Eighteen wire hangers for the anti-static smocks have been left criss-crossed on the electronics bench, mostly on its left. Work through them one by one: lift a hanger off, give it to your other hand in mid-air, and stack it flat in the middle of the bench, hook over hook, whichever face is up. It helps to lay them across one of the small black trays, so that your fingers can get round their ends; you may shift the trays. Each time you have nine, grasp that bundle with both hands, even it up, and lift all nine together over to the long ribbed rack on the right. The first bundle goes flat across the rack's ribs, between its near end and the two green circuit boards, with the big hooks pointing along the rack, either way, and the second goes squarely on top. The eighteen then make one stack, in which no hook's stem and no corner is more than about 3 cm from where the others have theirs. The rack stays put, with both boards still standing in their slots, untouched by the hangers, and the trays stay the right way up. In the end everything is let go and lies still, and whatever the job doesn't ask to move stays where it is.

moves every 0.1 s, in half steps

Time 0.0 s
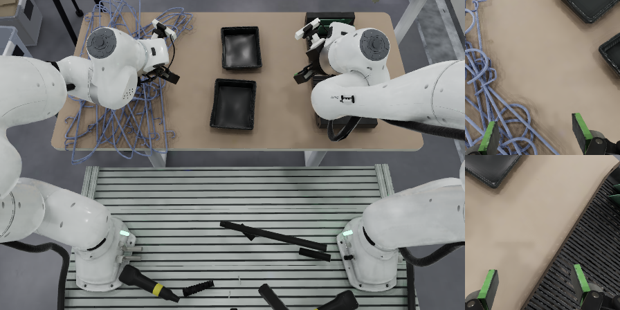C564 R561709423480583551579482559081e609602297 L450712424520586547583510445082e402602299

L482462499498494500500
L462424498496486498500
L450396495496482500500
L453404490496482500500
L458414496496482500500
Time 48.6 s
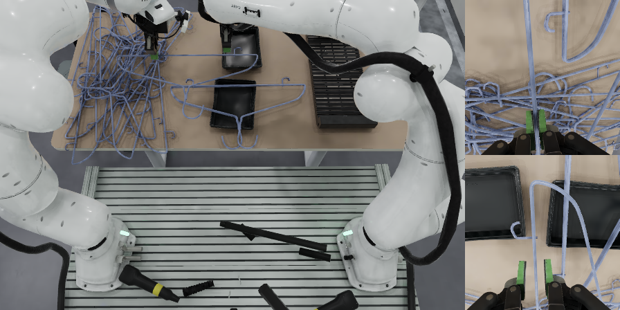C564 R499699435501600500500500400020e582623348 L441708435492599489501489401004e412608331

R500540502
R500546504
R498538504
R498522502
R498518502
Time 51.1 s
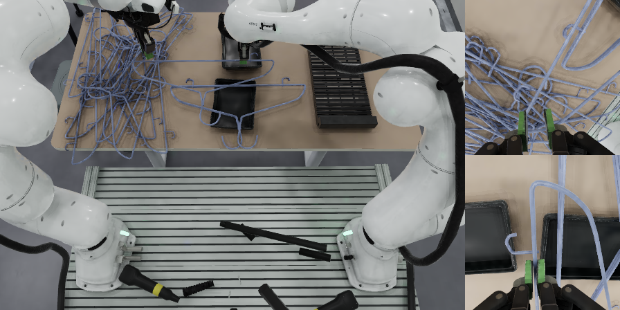C564 R513709430501600500500500400004e589616341 L437701430499600491554493416020e408605323

R555504477498500500496 L493516484504464500500
R555508477 L493520488504464500500
R551514479 L496522490504464500500
R553518479 L496522492504464500500
R549524478 L498520492506464500500
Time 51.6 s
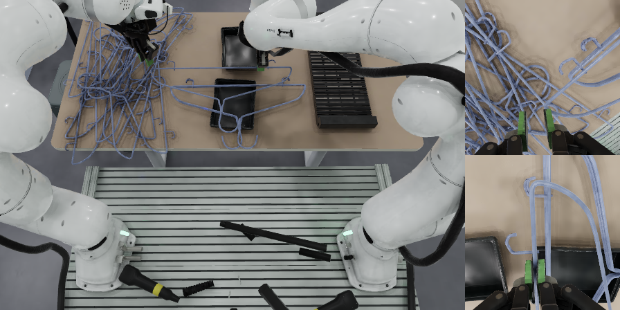C564 R527713425501600499500499400004e594611333 L436706428501600494579496439020e407604320

R547528480 L498520492506466500500
R527520489 L498514494502480500500
R522518493 L498512494502482500500
R520518491 L498510496502478500500
R525524489 L498514494502480500500
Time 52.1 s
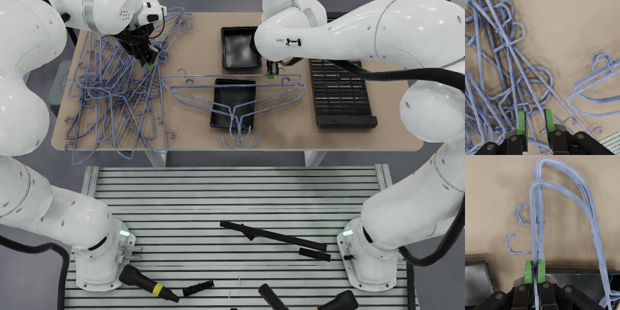C564 R534718422501600499500499400004e596609330 L435710427501600497591497458020e406604318

R518516493 L500508494502488500500
R506504496 L500508496502482502500
L498514494502474502500
L496516494502478502500
L496514496502482502500
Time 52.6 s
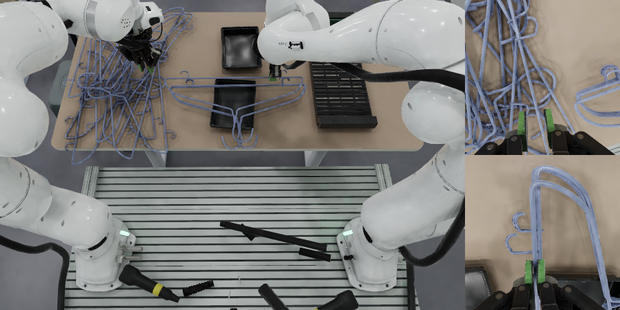C564 R536720422501600499500499400004e596608329 L434713426501600498597499475020e406603318

L498510494502482502500
L498512494502480502500
L496512494502482500500
L498506498502492500500
hold
